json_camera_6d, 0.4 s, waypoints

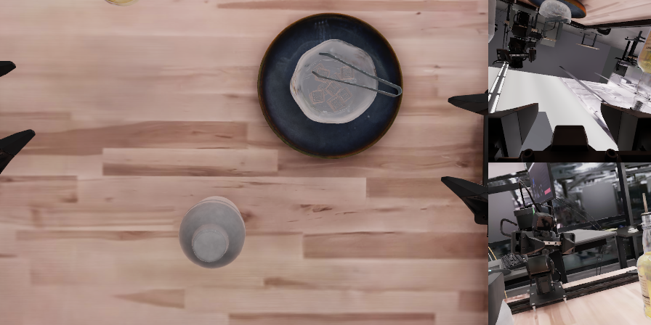R 217 -21 462, -95 -21 -23, 17 -97 18, 80. L -251 -66 492, 93 -36 5, -36 -91 22, 80. Camera 722, 2 2 -100
{"right": {"position": [0.217, -0.021, 0.462], "rotation": [0.258, -0.129, -0.957, 0.169, -0.970, 0.176], "gripper": 0.080}, "left": {"position": [-0.251, -0.066, 0.492], "rotation": [0.032, 0.228, 0.973, -0.360, -0.906, 0.224], "gripper": 0.080}}

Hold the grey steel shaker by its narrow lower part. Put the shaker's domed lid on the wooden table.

{"right": {"position": [0.217, -0.021, 0.462], "rotation": [0.258, -0.129, -0.957, 0.170, -0.970, 0.176], "gripper": 0.080}, "left": {"position": [-0.227, -0.051, 0.493], "rotation": [-0.029, 0.213, 0.977, -0.326, -0.926, 0.192], "gripper": 0.080}}
